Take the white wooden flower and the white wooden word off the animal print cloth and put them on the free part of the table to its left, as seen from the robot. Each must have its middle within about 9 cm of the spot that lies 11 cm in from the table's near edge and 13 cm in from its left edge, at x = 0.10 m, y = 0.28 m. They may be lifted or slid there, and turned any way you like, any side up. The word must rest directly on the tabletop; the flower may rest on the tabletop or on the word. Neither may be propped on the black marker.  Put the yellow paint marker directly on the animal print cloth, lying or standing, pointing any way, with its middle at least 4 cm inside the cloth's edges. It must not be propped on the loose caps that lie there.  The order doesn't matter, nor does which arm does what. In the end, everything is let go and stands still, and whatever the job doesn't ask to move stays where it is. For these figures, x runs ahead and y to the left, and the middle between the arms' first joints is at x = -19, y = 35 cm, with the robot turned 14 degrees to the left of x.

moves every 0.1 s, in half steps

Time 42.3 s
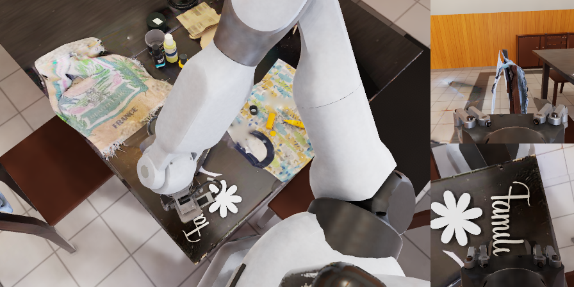C568 R480718298500600500413500451061e519572333 L372675237435524572574500567090e485686127

R498502499500500500510
R500502500
R500500500
hold
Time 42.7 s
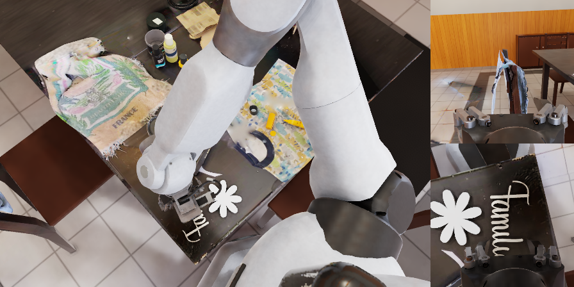C568 R479719298500600501413500451067e520572333 L372675237435524572574500567090e485686127

hold
R501484498500500500510
R501468498500500500510
R493448508499500502519e549480508
R490436517499500502515e559478510
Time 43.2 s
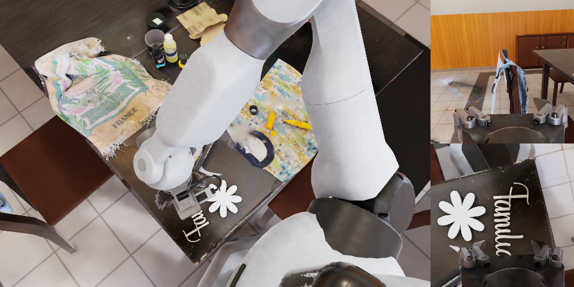C568 R480711299501600500413501451083e525569333 L372675237435524572574500567090e485686127

R482432522499500502509
R480432521
R484460514
R491486504
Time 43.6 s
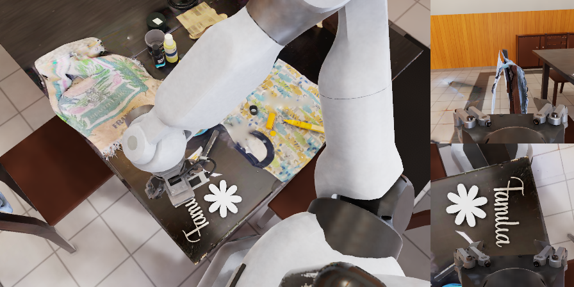C568 R477701302500600500413500451088e533565334 L372675237435524572574500567090e485686127

hold
hold
hold
hold
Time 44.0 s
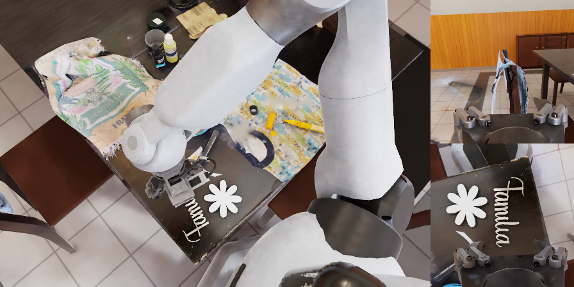C568 R477701302500600500413500451088e534565334 L372675237435524572574500567090e485686127

hold
hold
hold
hold
